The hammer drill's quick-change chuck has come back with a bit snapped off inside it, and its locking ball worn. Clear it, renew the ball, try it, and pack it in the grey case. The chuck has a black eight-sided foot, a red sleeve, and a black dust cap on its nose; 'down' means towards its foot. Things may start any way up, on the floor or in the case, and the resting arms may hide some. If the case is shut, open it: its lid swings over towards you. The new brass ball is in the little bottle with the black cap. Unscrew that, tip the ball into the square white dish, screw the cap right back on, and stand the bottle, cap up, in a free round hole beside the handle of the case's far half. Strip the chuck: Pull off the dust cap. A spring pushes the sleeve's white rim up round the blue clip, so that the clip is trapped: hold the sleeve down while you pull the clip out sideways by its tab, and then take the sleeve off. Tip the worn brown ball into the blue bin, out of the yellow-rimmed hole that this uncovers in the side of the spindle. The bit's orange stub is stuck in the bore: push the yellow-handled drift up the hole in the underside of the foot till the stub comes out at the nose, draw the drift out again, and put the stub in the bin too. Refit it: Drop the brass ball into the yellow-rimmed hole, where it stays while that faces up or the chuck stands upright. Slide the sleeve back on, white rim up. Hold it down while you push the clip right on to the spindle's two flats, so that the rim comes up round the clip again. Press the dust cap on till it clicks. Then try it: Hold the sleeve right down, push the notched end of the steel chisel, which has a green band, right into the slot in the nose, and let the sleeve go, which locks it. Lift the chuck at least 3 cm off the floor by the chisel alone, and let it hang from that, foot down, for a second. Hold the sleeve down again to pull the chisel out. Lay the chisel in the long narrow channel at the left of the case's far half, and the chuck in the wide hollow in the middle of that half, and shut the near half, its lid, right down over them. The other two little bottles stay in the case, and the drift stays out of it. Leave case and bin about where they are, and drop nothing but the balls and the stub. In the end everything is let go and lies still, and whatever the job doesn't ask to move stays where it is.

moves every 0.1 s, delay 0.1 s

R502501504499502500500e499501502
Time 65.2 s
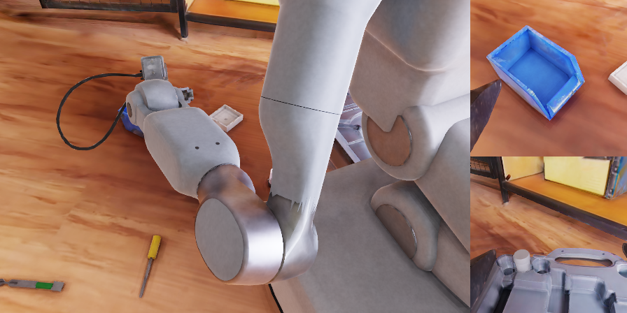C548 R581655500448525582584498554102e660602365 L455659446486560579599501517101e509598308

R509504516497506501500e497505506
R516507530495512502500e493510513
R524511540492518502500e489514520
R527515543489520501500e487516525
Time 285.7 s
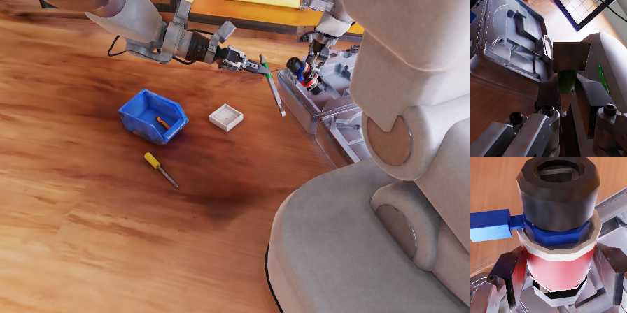C548 R553673482474597505505496600052e648550483 L523639442594532491518428432014e448553384

R513496515501498494490 L505503501493497498490
R520497514499498491490 L506503504490495496490
R525496521500498489490e471461508 L508504503489495496490
R514496517501498494490e475469506 L505504500493497498490
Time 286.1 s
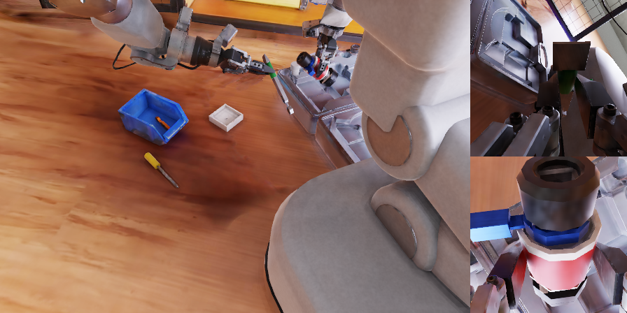C548 R564671489489599504502496600052e640537486 L526640444596526493518419445014e449557386

R515498516501498494490 L505504501493497498490
R523500516500498490490 L506504504490495497490
R526500521500499489490 L507506504488495496490
R514499515501499494490 L504505501493497498490
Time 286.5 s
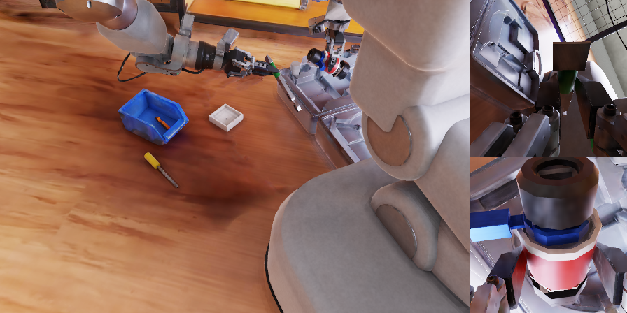C548 R573672496502600504501496600052e631528488 L528642447598522497518412457014e451559388

R516501516501499493490e473484500 L504505501493497498490
R522503515499499490490e465484499 L505504503490496496490
R524502521501499490490 L506506502490496496490
R517502518501499493490 L503505501493497498490
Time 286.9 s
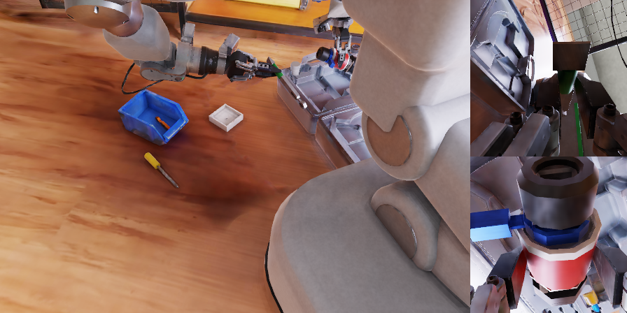C548 R582672502514599504500496600052e621523488 L530643448598517500516407468014e452562389

R510508509500499495490e474497497 L502504501493498498490
R506512505500499497490e470500497 L503503502493498498490
R507511506500499497490 L503504501494498498490
R506510506500499497490 L501504501496498498490
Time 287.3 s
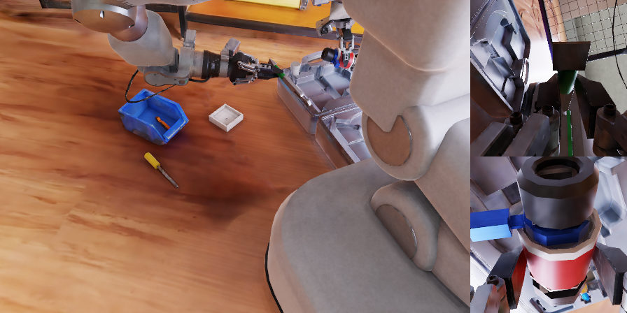C548 R587676505520598504500496600052e613523487 L531645449599515502515404477014e454564390

R503509503e480503497 L501503500496499499490
R502507501500499498490e479500496 L502501500496499499490e501498506
R503505502 L501501500497499499490e501497507
R502505503 L501502499498500499490
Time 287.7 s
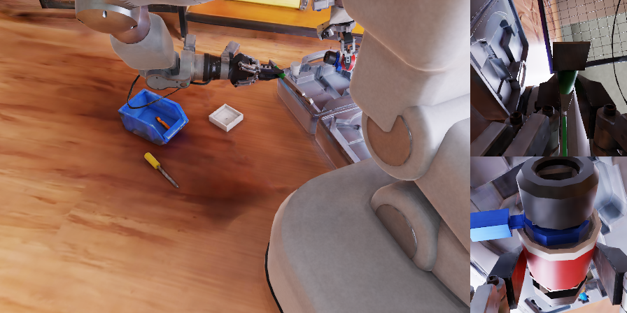C548 R588679506522597504500496600052e608524486 L532646450599514503514403481014e454565391

R502507501499499499490 L501502500498499499490
R501506501e486503497 L501501500497499499490
R499503500e487500497
hold
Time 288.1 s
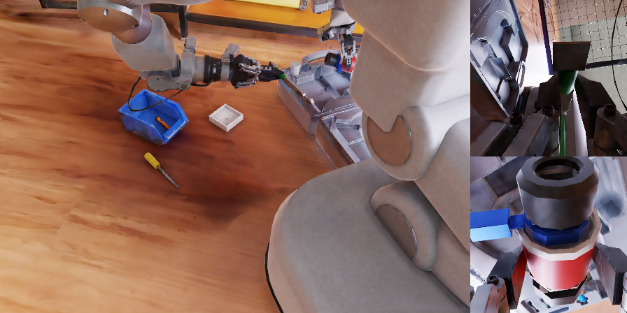C548 R590681507524597503500496600052e605526486 L532646450599513504514402484014e455565392

R498499500
R496499499
R497499499
R498500499
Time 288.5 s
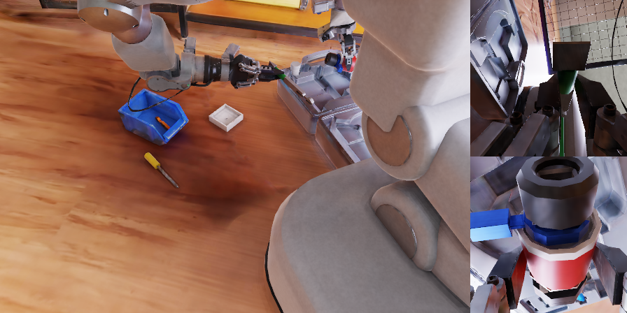C548 R589681507523597504500496600052e604525485 L532646450599513504513402484014e455565392

hold
hold
R505506499500493495504
R511511499501486491500
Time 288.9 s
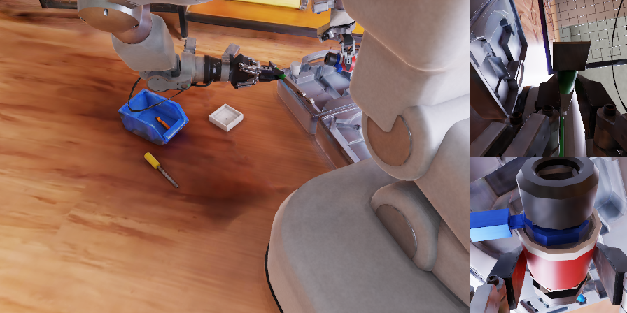C548 R590681507524597504498496600052e603526485 L532646450599513504513402485014e455565392

R510517498501488492500
R509520498500493495500
R505513500500497497500
R502512500
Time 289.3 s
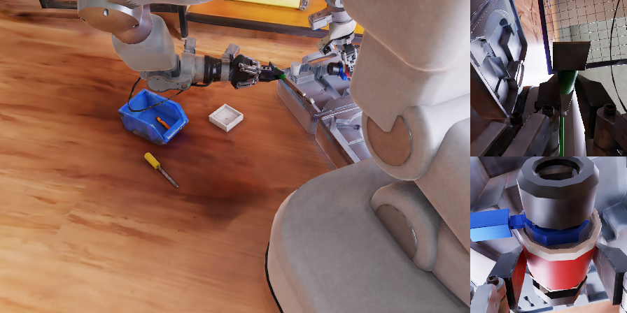C548 R593688507532594509483496599052e597532483 L532646450599513504513402485014e455565392

R500512501
R501513500e504513501
R501508500e505509501
R500507499
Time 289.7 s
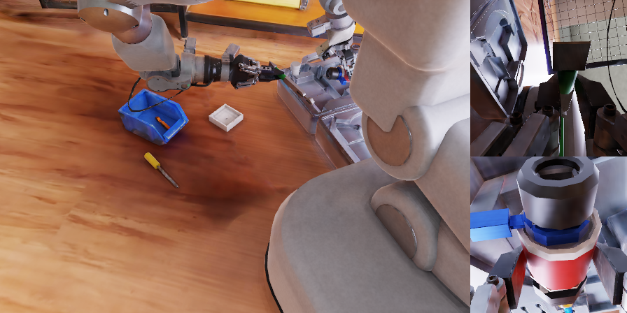C548 R593692507533594509483496598052e596536483 L532646450599513504513402485014e455565392

R499507499
R499507499
R498507499
R497507499
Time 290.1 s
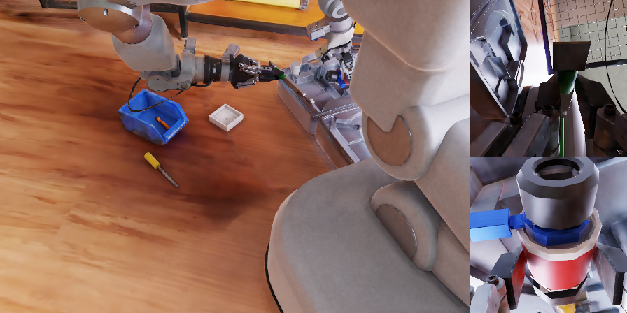C548 R593694507533594509483496599052e597539483 L532646450599513504513402485014e455565392

R498506499
R498504499
R499502499
R499502499
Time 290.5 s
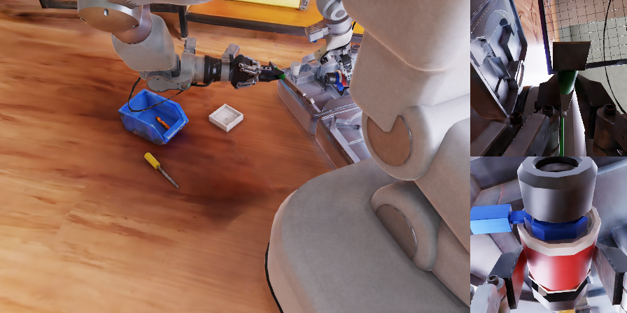C548 R592695507533594509483496599052e596540482 L532646450599513504513402485014e455565392

R499501499
R499501499
R499502499
R499501499
R499501499
R499501499
R499501499
R499501499
R499501499
R499501499
R499501499500499501514
R499501499500500501508
R502500498
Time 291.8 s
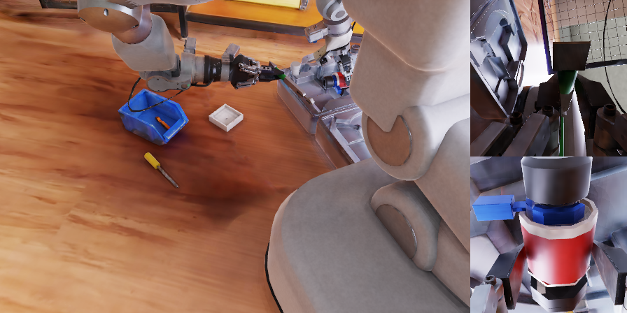C548 R592696507532594510482496598057e596540482 L532646450599513504513402485014e455565392

R502500499
R502500499
R502500500
R497485498
R492471497
R488464498
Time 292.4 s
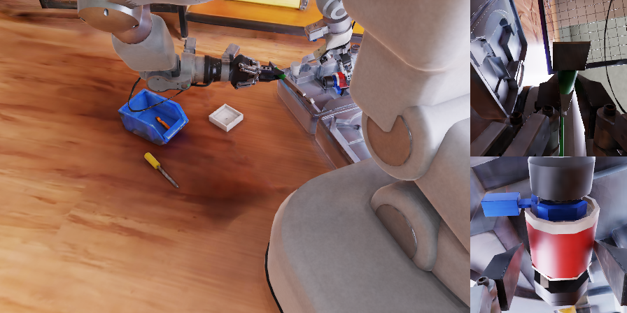C548 R591692507532594509483496598060e596538483 L532646450599513504513402485014e455565392

R492476498
R497480486501504504500
R502479474502508507500
R504478471501509507500 Le500496506
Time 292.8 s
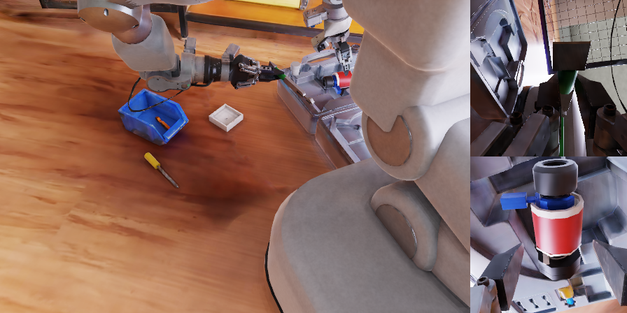C548 R587682504528595511487493599060e599527484 L532646450599513504513402485014e455565392

R501477470501510509500 Le501495506
R499476470502511511500
R500482476501508508500e513476499
R499483477501508508500e510477498
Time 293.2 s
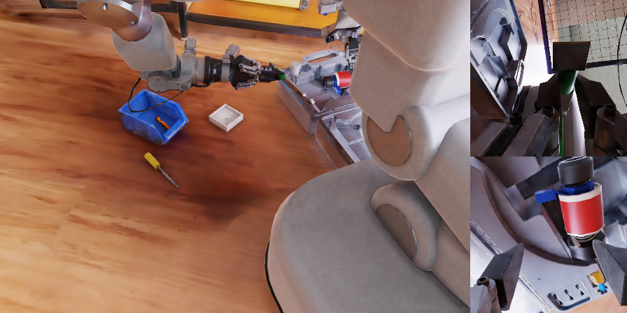C548 R587673492515598510505489599060e614516486 L532647450599513504513402485014e455564394

R500479480503511510500
R501479476503514512500
R497481476502514512500
R497484479502513511500 L511502511
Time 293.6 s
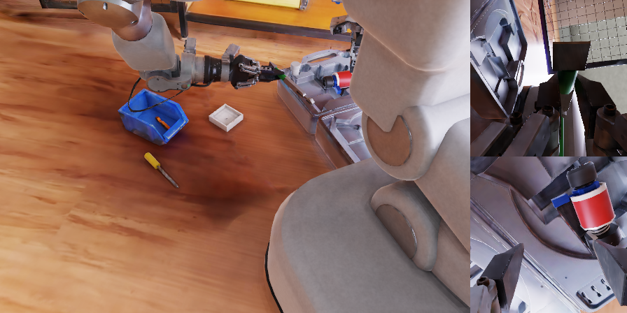C548 R586666487503599514522485596060e622510486 L532646450599513504513402485014e456565394

R496486484502513511500 L522503521500501499490
R498491487501508507500 L520502517
R497491487501508507500 L518504517
R494489486502512510500 L520508521499500499490
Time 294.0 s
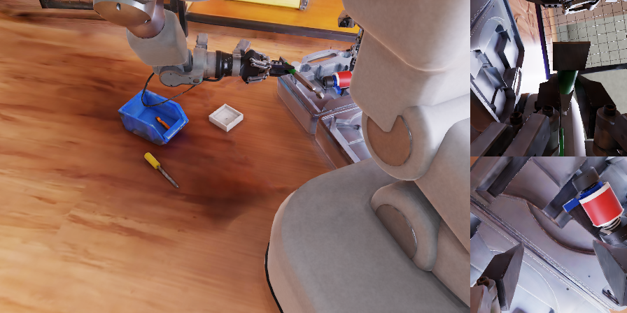C548 R584661482492598518539486591060e633509485 L539647456599512503512402484014e460567399

R497491486501509507500 L519504517
R496492483501508507500 L518506516
R493489482502511510500 L519508520
R497492481500509507500 L520505516
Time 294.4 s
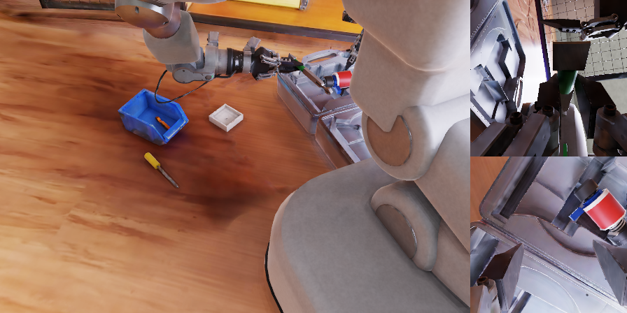C548 R581656477481595526556489582060e641511485 L549649465599511502511402485014e467572406

R495493480500509506500 L518505516
R492491482501510507500 L516509517500499501490
R493492478500508507500 L519507516
R497496486500504504500 L510504509
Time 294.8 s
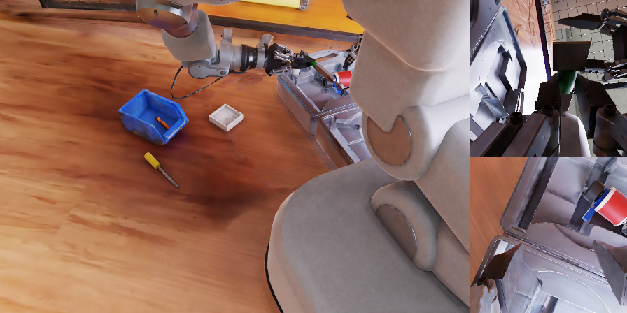C548 R578653471476592531567493574060e644515485 L557651471599510502510402484014e473575410

R497497487500504503500 L506504508500499501490
R496496489500505503500 L507505509
R496496486500504503500 L510503508
R497497490500504503500e504511501 L508503507500499501490
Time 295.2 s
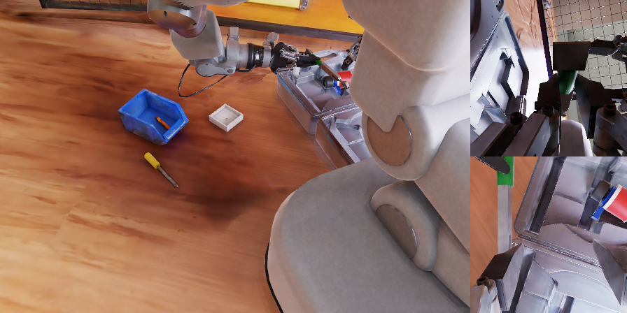C548 R576651468474590534572495570060e645519485 L560652474599511502511402484014e476577412

R497498490499503502500e504510500 L505503506
R498498492500503502500 L506502505e505499506
R497498492500502502500 L507502505e507499507
R498498491500502502500 L505504504
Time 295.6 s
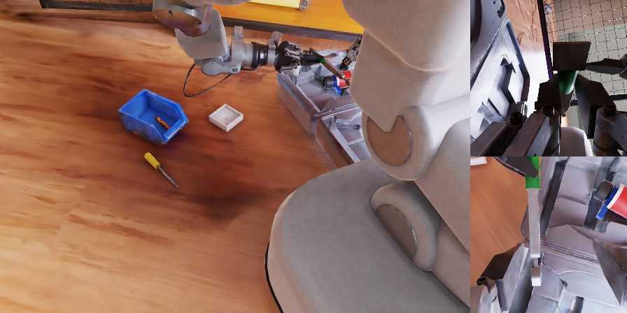C548 R575650465472589535574497567060e645522485 L563653476599511503512402484014e479577414

R498498493 L502503504
R500500494 L501501502
R500500497
hold
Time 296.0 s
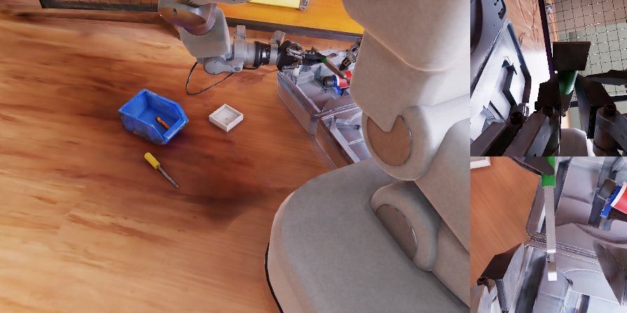C548 R574650464471589536575498566060e644523486 L563654477599512503512402484014e480577415

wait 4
R497507502500501500466
R494513504500501500466
R494514506500501500477
R495511505499501500493
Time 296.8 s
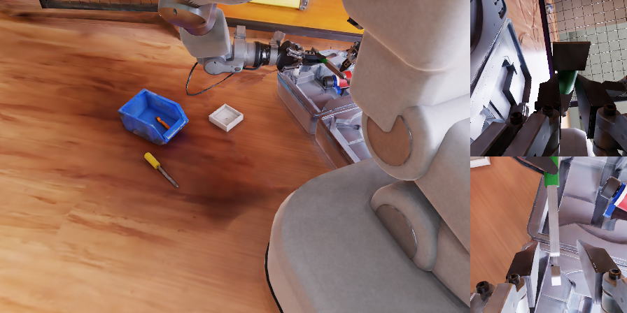C548 R573653464472589535576498565031e642526486 L563654477599512503512402484014e480577415

R496509504
R496508504
R497508503
R497507503
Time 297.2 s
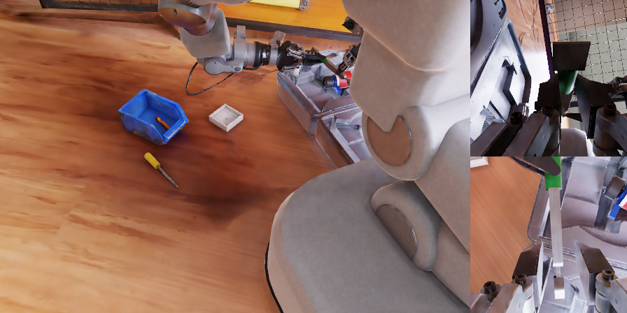C548 R571656465472589535576499565027e641528487 L563654477599512503512402484014e480577415

R497507503
R498506502
R499503502
hold
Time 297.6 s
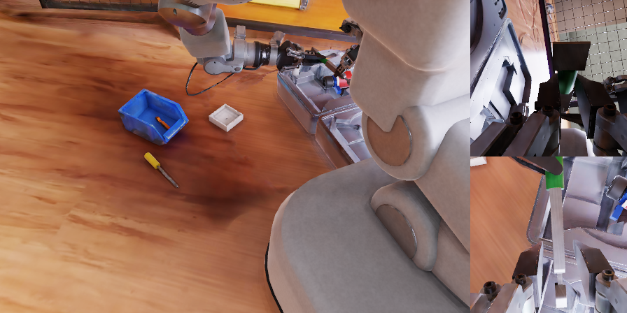C548 R570658466472589535576498565027e639530487 L563654477599512504512402484014e480577415

hold
hold
R499500501500500499473
R500500500500500499473
R499499501501500500484
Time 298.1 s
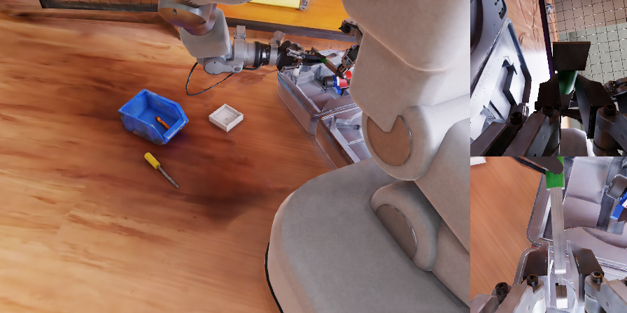C548 R570659466473590535576498565013e639530487 L563654477599512504512402484014e480577415

R500500501500500500492
R500500501500500500492
R500500501500500500492
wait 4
L500500500501499500522
L500500500501499500522
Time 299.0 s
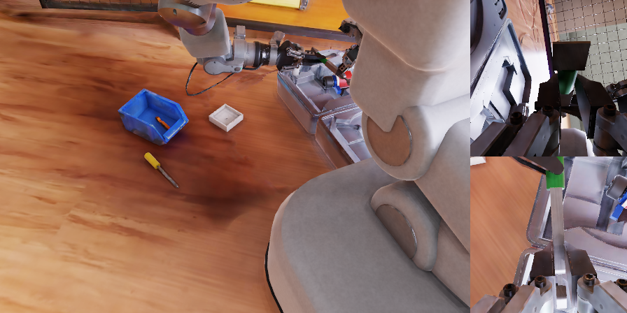C548 R570659466473590535576498565009e639530487 L563654477599512504512402484015e480577415

L500500499500500500518
L501501499500500500506
hold
hold
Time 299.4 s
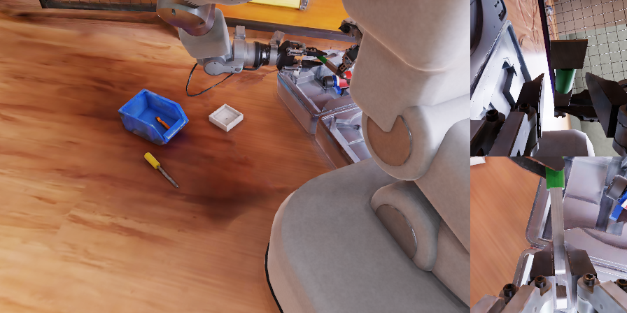C548 R570659466473590535576498565009e639530487 L563654477599512505512402484034e479577415

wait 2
L485499499
L470497499
L464500500
L465501508501498505500
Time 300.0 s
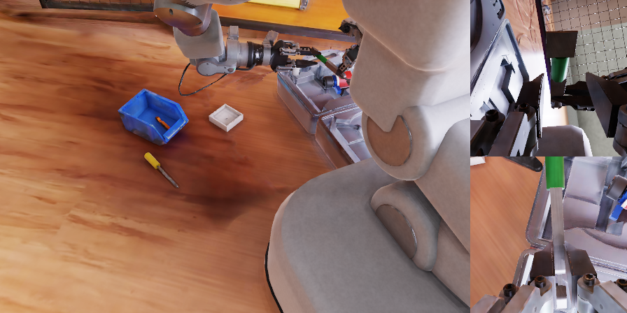C548 R570659466473590535576498565009e639530487 L555652477599511505511402483035e478576414

L467501514503497507500
L471500515503497506500
R495511507498504499492 L477500511503497505500
R490523515495509498492 L481501509502497505500
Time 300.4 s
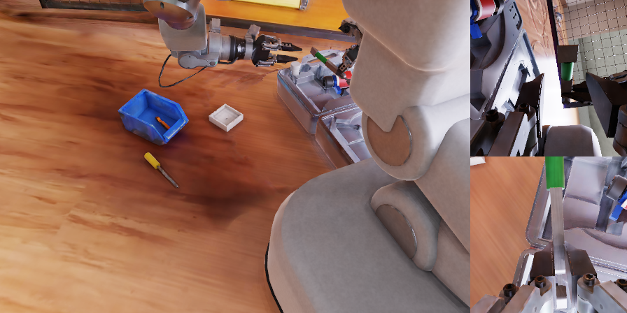C548 R570660467474591534578498563009e638531487 L545653482598518509520404480035e474573413

R485529520495510497492 L481499509502498504500
R489519515497506498492 L489497507
R489519514497506499492e497517499 L487500507502498503500
R490526515495509497492e495523498 L485501508502498504500
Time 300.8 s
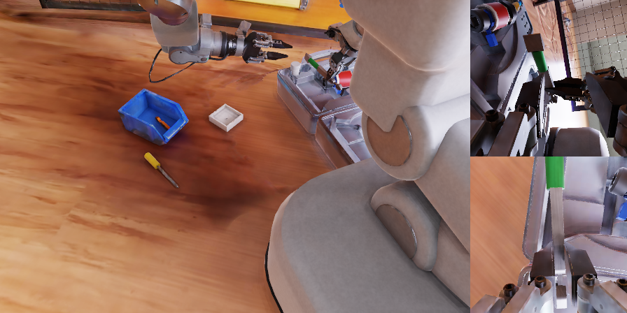C548 R566668472480593531584499555009e635536487 L539652484597521512524405479035e472571413

R488528518494510497492 L482498509502498504500
R489518514496507499492 L487498507502498503500
R493517510499505499492 L488500505502499503500
R496519505499503499492 L491500504501499502500
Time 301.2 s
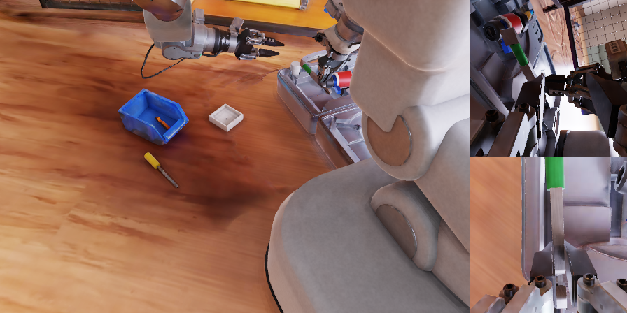C548 R562677478487595527590500544009e633543487 L534652487595525516528407477035e471569412

R497518503498502499492 L491500505
R498515504498502499492 L491500505501499502500
R497512503499502499492 L492501504
R498510502 L494500502
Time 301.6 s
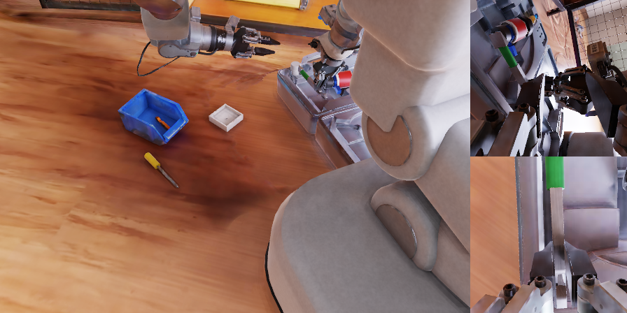C548 R561683480489596525591500541009e631548486 L531652489595527517530408477035e470569412

R498508501499501499492 L494501502501499502500
R498508501e501510498 L496501502
R497508501499501500492e501510498 L496498502
R500509501 L496498503
